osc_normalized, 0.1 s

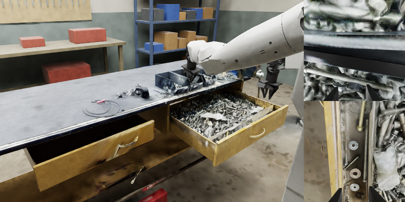R 429 -340 -13, 0 1 -100, 100 1 0, 27. L 788 -68 43, 24 -17 -96, -97 -9 -23, 28. Camera -175 888 479, 75 -52 -40, -57 -82 0

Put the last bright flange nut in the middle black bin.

[0.000, 0.000, 0.000, 0.000, 0.000, 0.000, 0.41, 0.000, 0.007, 0.011, 0.000, 0.000, 0.000, 0.36]
